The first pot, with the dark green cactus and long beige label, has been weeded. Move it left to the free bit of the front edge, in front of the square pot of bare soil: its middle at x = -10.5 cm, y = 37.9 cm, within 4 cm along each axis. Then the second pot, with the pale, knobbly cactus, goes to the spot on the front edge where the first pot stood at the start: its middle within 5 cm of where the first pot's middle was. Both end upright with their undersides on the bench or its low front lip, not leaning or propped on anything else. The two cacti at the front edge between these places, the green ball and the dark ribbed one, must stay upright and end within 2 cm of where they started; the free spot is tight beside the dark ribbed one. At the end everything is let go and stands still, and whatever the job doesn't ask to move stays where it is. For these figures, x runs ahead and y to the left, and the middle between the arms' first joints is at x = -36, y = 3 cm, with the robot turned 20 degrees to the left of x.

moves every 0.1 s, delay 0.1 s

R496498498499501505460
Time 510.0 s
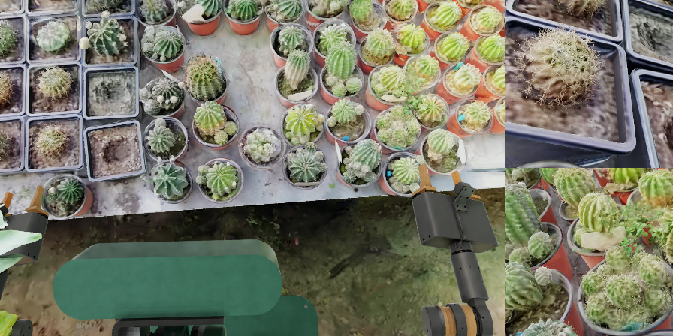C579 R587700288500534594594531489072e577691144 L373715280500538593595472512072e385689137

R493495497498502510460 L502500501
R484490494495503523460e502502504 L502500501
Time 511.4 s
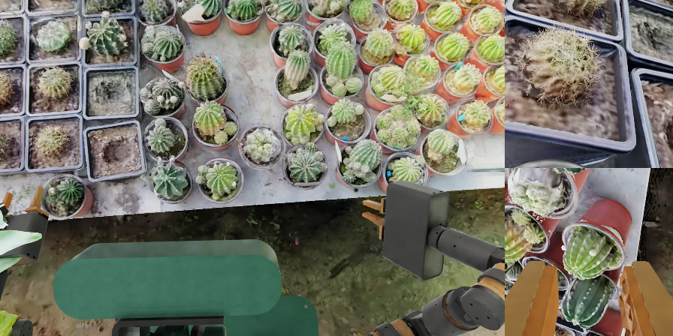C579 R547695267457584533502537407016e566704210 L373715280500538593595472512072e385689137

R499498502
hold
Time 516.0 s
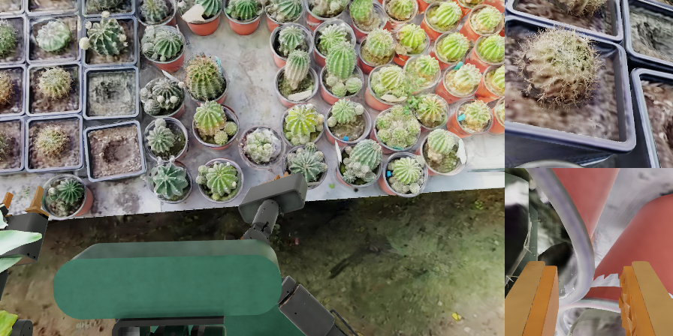C579 R513749294524579557412542479016e541697191 L373715280500538593595472512072e385689137

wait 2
R501501501
R502504502
R502508505
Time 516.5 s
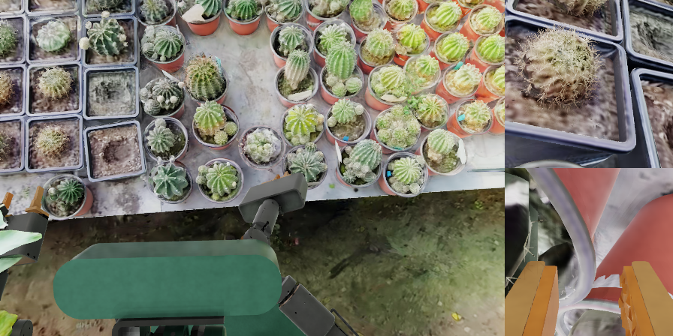C579 R513749294524579557412542479016e541697191 L373715280500538593595472512072e385689137

R503510507
R504509507
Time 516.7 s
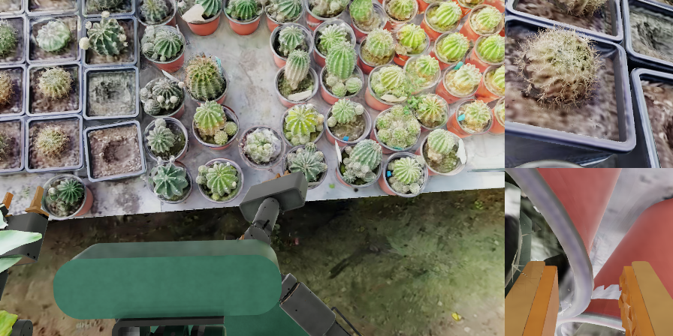C579 R513752296524579557412542479016e542697192 L373715280500538593595472512072e385689137

R503509507
R502507506
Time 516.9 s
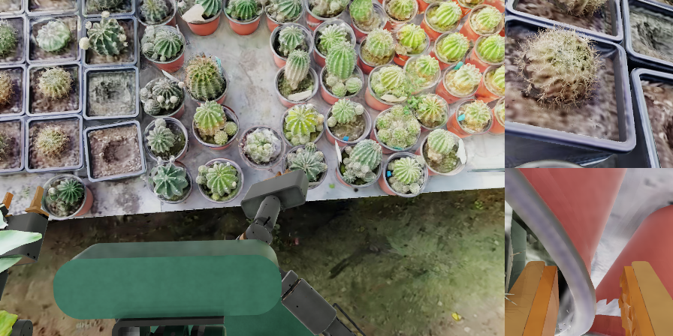C579 R514754297524579557412542479016e542698194 L373715280500538593595472512072e385689137

R502505504
R502503502
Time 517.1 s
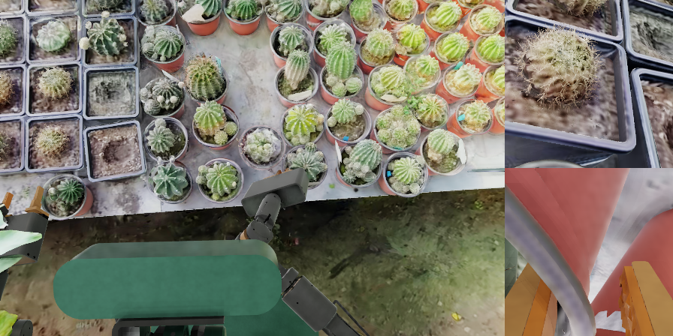C579 R514755298524579557412542479016e543698194 L373715280500538593595472512072e385689137

hold
hold
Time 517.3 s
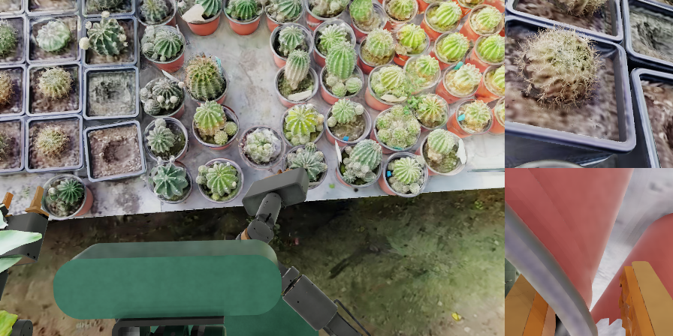C579 R515755298524579557412542479016e543698195 L373715280500538593595472512072e385689137

hold
R501499500500501500485
